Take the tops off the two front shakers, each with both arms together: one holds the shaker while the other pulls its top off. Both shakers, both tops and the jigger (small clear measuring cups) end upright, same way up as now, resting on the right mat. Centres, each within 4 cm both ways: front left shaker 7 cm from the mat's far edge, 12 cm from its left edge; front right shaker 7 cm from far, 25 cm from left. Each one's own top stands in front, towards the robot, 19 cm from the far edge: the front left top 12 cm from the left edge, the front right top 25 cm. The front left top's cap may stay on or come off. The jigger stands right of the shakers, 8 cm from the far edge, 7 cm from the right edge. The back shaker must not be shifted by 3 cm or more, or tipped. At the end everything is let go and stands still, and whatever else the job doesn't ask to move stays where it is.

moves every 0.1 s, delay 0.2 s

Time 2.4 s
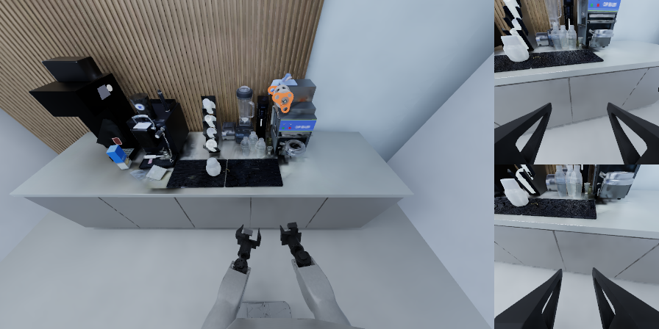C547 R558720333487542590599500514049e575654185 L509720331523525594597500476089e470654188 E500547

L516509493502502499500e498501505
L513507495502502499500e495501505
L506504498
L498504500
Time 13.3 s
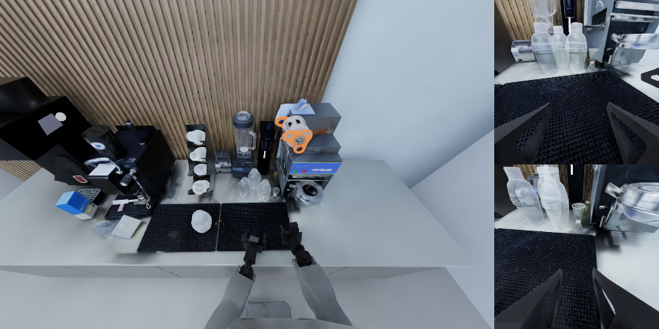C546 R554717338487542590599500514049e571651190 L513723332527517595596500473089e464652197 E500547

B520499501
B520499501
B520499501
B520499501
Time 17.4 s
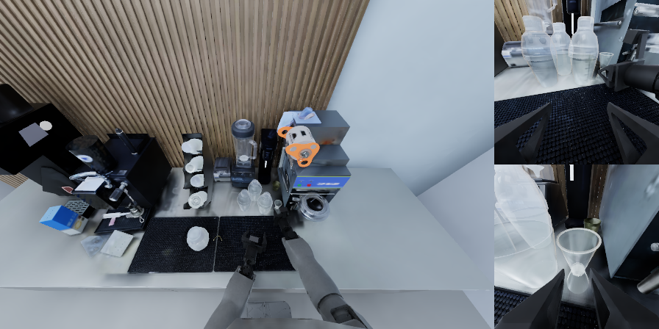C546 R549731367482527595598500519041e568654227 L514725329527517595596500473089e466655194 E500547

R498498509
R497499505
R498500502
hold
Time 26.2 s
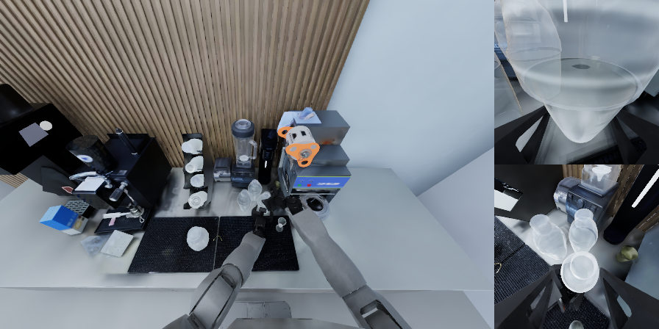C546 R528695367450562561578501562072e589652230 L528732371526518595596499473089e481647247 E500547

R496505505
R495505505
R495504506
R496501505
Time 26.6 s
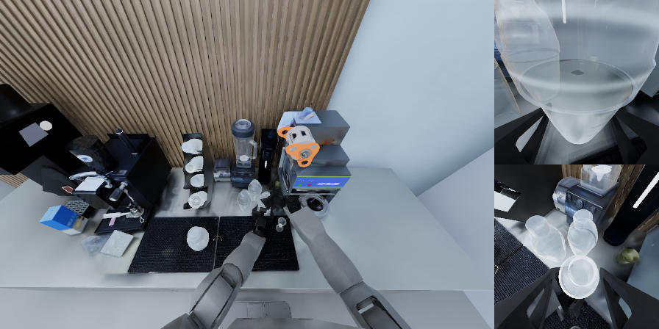C546 R527697369450562561578501562072e587652232 L529732371527517595596499473089e480647247 E500547

R497500503 Le495500503
R498499501 Le496500503
L498499502
L497499502
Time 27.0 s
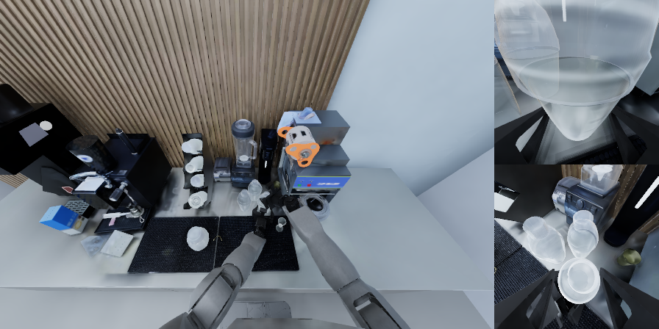C546 R526697370450562561578501562072e586652233 L530732370527518595596499473089e480647248 E500547

hold
L503500499
hold
hold
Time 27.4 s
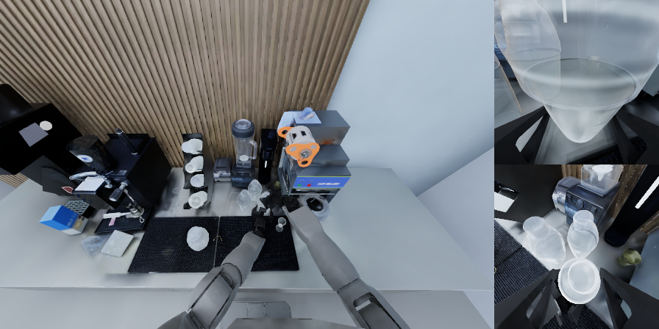C546 R526697370450562561578501562072e586652233 L529732370527518595596499473089e479647248 E500547

hold
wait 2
R503500503500500500494 L499501500500499500494
R505500505500500500494 L500501500500499500494
R505501503500500500488 L501500500500500500488
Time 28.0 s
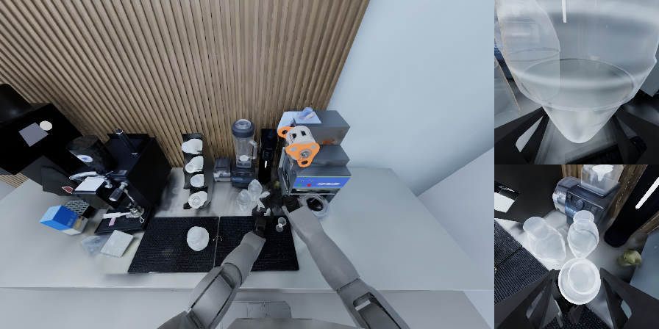C546 R526697370450561561578501562071e586652234 L529732371526517595596499473086e479647248 E500547

R502501501500500500488 L501500500500500500488
R501502499499500500488 L500501499500500500488
R501501499499500500488 L501501499500500500494
R501502499500500500488 L500501500500500500494
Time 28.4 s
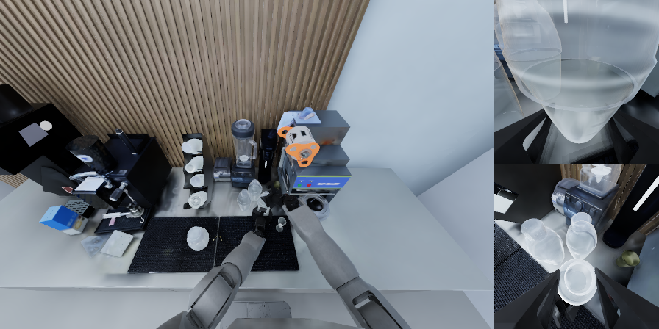C546 R526697371450561562578500562054e586652234 L528732371526517595596499474079e479647248 E500547

R501501499500500500488 L500501499500500500494
R501501499499500500488 L500501500500500500504
R501501499499500500494
R501493500500500500494
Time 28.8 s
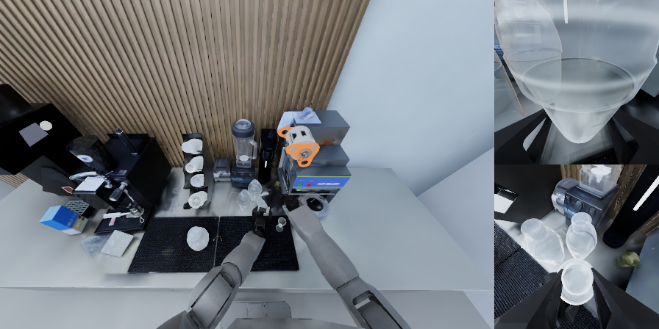C546 R526697371450561562578500562044e586652234 L528732371526517595596499474078e479647248 E500547

R501486500500500500494
R501482500500500500504
R500482501
R500486501
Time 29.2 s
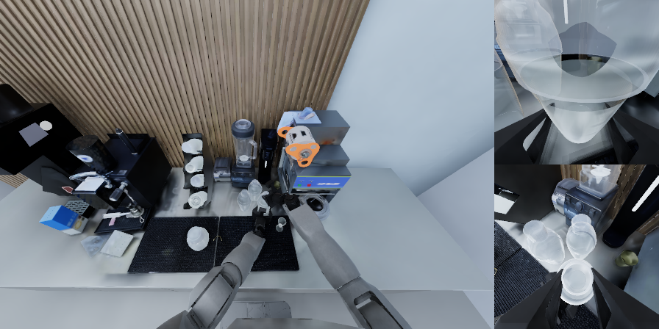C546 R527694371451562561578500562044e587652234 L528732371526517595596499474078e479647248 E500547

R500489501
R501492501
R501493501 Le494501501
R501492501 Le494501502
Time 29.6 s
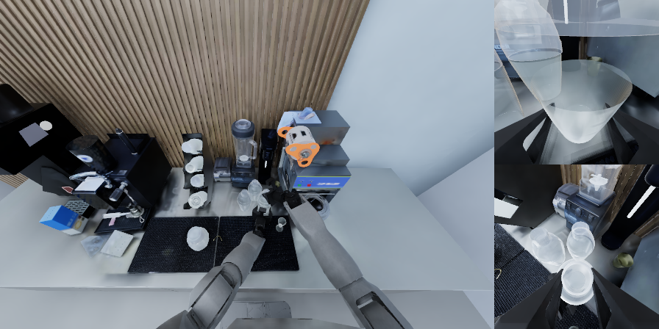C546 R527690371451562561578500562044e587652234 L528732371526517595596499474078e479647248 E500547

R501490502
R500490502 L497499501
R500492502
R500495502
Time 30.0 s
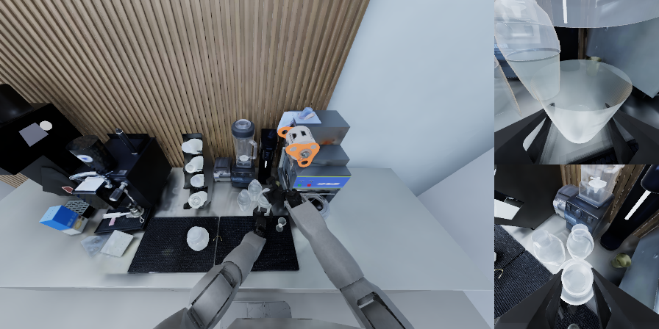C546 R527687371451562561578500562044e588651234 L529732371526517595597499474078e479647249 E500547

R500497502 L502501499
R501497501
R501497501
R500498501
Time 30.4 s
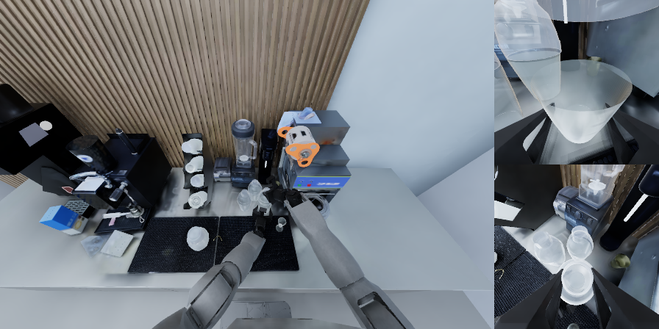C546 R527686371451562561578500562044e588651235 L529732371526517595596499474078e478647249 E500547

R500498501
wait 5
R500490500 L498491495
R500480500 L496481490
R498480496 L491483476
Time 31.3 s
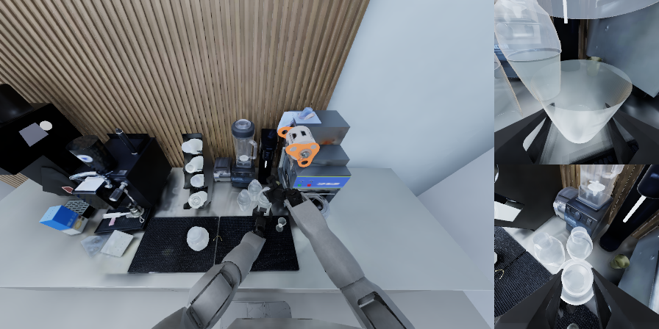C546 R527685371451562561578500562044e588651235 L529731371526517595597499474078e477648248 E500547

R497488491 L484496464
R497497489 L486505467
R498503487 L489505467
R498505487 L489500468
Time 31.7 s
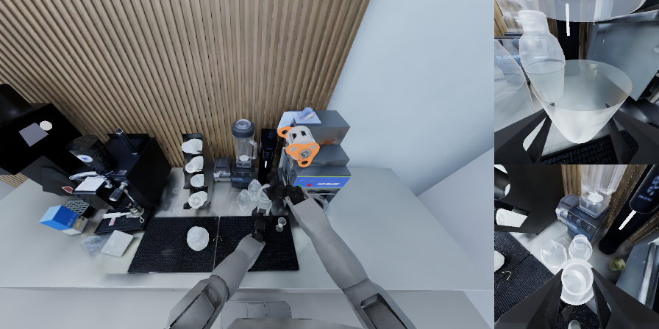C546 R526677370450561562578500563044e589651234 L525726361526517595597499474078e464652235 E500547

R497504489 L493495472
R498504490 L492501473
R498503491 L492503475
R498503491 L492503479
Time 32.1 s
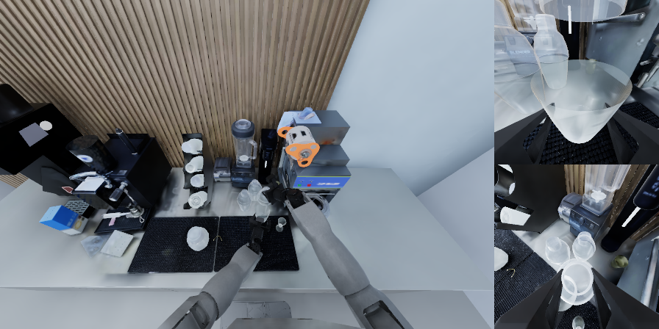C546 R525678366450561562578500563044e589652230 L523725351526517595597498474078e457654226 E500547

R499503492 L494502483
R499503493 L497500487
R499503496 L498499492
R499503495 L499501495
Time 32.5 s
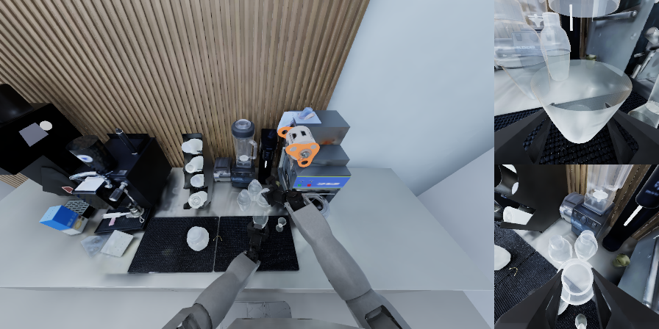C546 R524677364450561562578501563044e589652228 L520727343526518595597499474078e453655220 E500547

R499503494 L499503497
R498503493 L499506496
R499504492 L500507496
R498503492 L500506496
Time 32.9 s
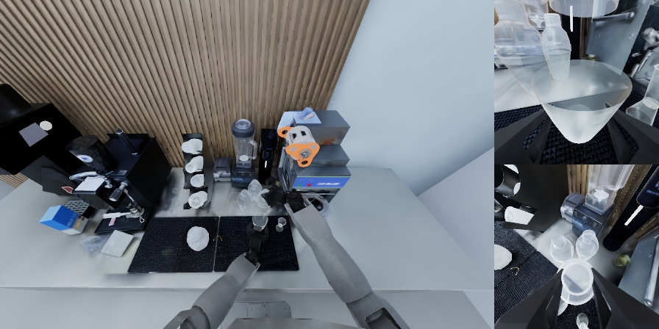C546 R524677362450561562578501563044e589653227 L519728342526517595597499474078e452655219 E500547

R499503495 L502503497
R500504497 L503501498
R501503499 L503500499
R501503499 L502500499
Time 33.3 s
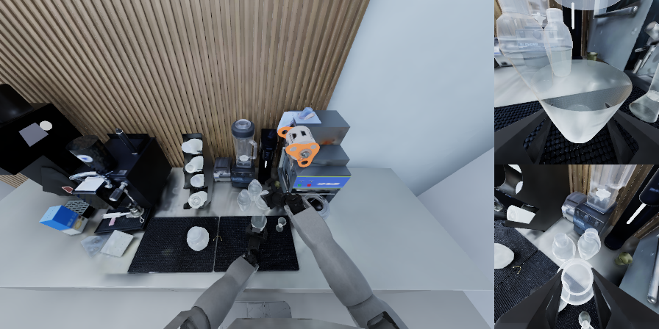C546 R523678361450561561578501563044e589653226 L518730341525517595597499475079e453655219 E500547

R500502498 L502500499
R500503499 L502500499
R500502499e504499501
Re505499501
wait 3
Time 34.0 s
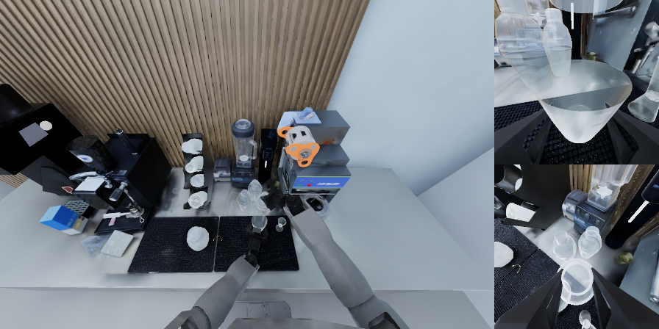C546 R523679360451562561578500563044e590653225 L518730341525517595597499474079e453655219 E500547

hold
L500500500500500500514
L499500500500500500513
L499500500500500500509
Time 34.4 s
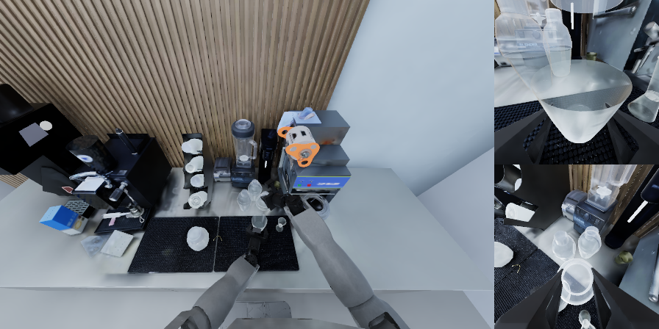C546 R523679360451562561578500563044e590653225 L518730341525517595597499474081e453655219 E500547

hold
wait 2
R499502489 L497501489
R498504479500499500500 L494500478
R496508466 L492502469
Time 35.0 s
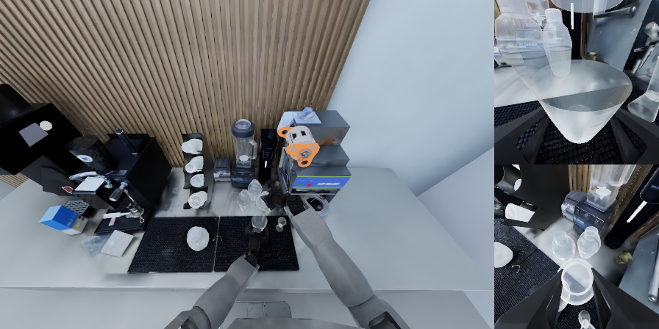C546 R524678360451561562578500562044e591653223 L519729341526517595597499474089e452655217 E500547

R496513460499498500500 L489506466
R495511463 L491505470
R495509464500498500500 L487501477
R496507463 L483499480500501500500
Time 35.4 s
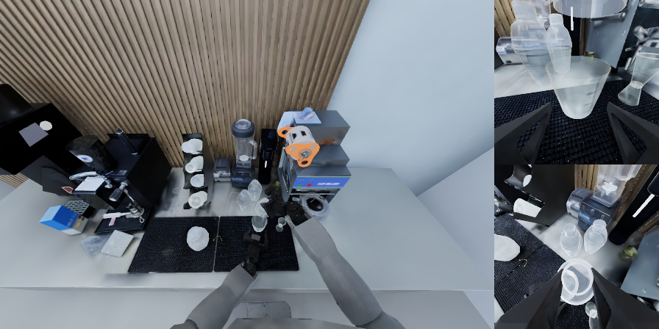C546 R522680348450562561577501564044e593653216 L516729331526517595597499474089e447655211 E500547

R496507462500498500500 L478498481500502500500
R495510460 L470499494500503501500
R496510460500498500500 L464499506499503501500
R496508461 L460496515500502501500
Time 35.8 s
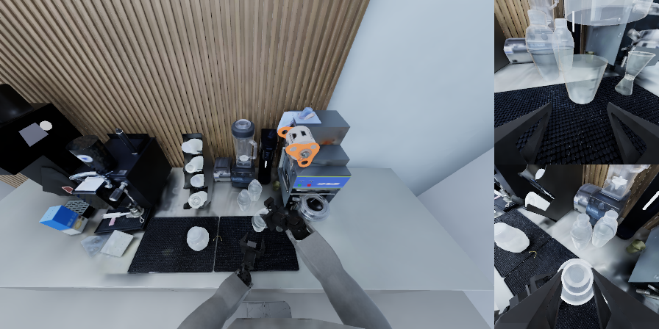C546 R520683335448561560576501565044e595653204 L511728323528517594596499472089e440653206 E500547

R498506474 L472494514e486497502
R498509477499499500500 L481497520501501500500e496499507
R497512475500498500500 L486500525
R497514471 L484502529499502500500
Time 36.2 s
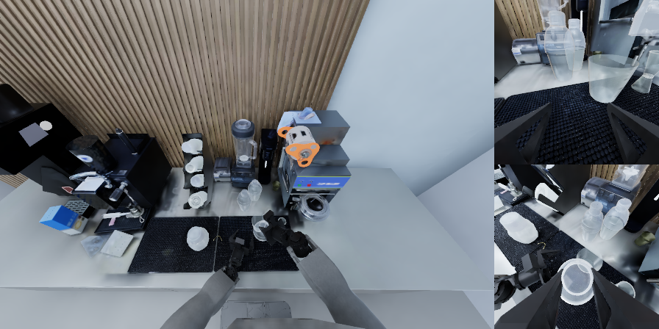C546 R519686321447562558575501566044e598651192 L496727329530517594595500469089e432651207 E500547

R498513476 L486498524
R498520484 L487497528
R498526491 L488501531
R500530493 L488504530
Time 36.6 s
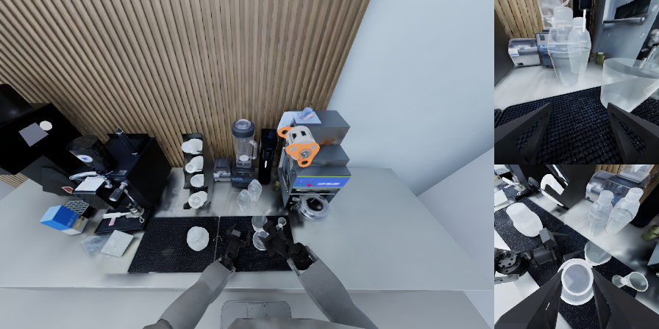C546 R518691313446562557574501568044e599649187 L493727338533517593594499467089e432651212 E500547

R500534494 L493499526
R498534495 L497498521
R498529498 L498500515
R499525499 L498501508
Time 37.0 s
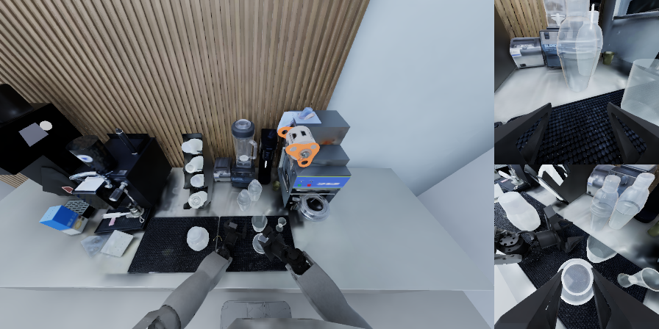C546 R518704311446561558574501567044e598649186 L489728348533518593594500467089e434651219 E500547

R499518501 L498500503
R499514502
R499512501
R498509500
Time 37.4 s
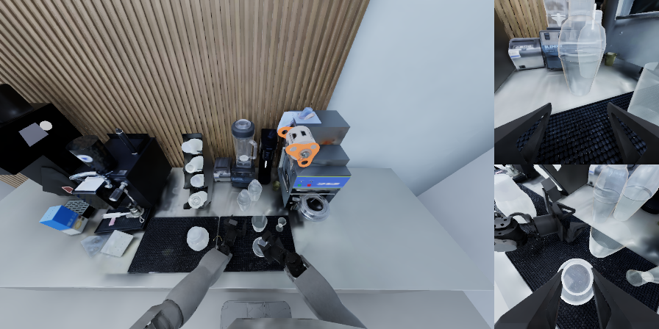C546 R519713311447562558574501567044e596650187 L488728350532518593594500467089e435651222 E500547

R498506500
R498505500
R498505501
R499507501
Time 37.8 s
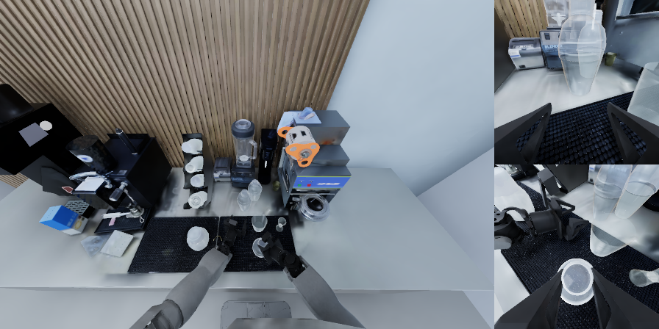C546 R518716311447562558574501567044e596650187 L488729350532518593594500467089e435651222 E500547

R498507500
R498505500
R498502500
R498501500
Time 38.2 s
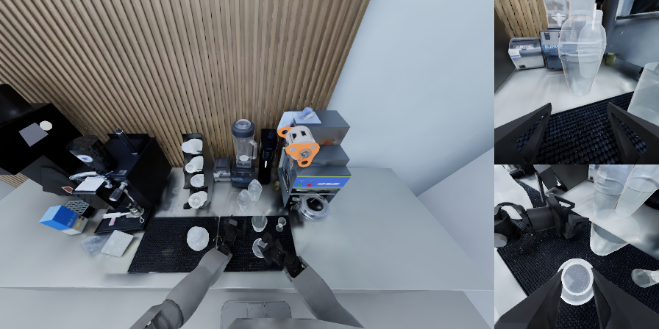C546 R518718311447562558574501567044e595651188 L488729350532518593594500467089e435651222 E500547

hold
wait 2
R499501499500499500530
R499501499500499500530
R501500500500500500520
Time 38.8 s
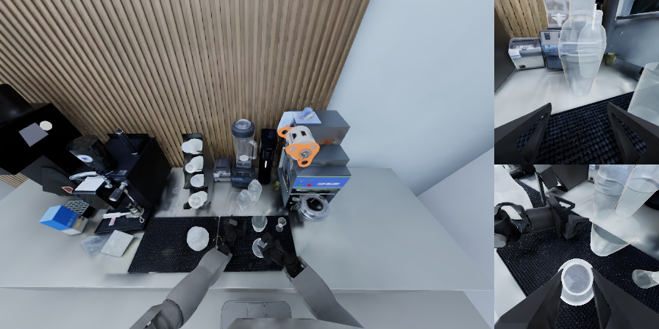C546 R518718311447562558574501567049e595651188 L488728350532518593594500467089e435651222 E500547

hold
hold
hold
hold
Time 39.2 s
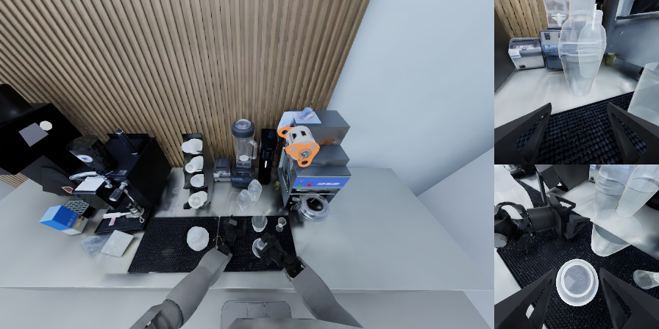C546 R518719311447562558574501567073e595651188 L488728350532518593594500467089e435651222 E500547

R501490498
R503480497
R503468498 L504502508
R505466498 L507504516
R503472498 L508502518
R500474506 L510498523
